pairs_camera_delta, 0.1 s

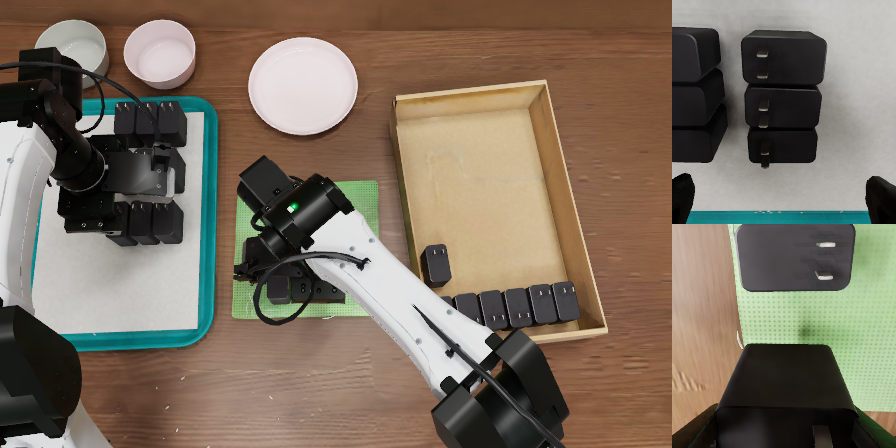R -20 70 779, 3 32 95, 1 -95 32, 56. L -303 -34 774, -2 29 96, 4 96 -29, 82. Camera 877, 1 -28 -96

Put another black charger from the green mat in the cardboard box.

R: position x=+55 y=-34 z=-63 rotation rx=+4.8 ry=-4.4 rz=-2.3 grip=-15 | L: position x=+0 y=+0 z=+0 grip=+1
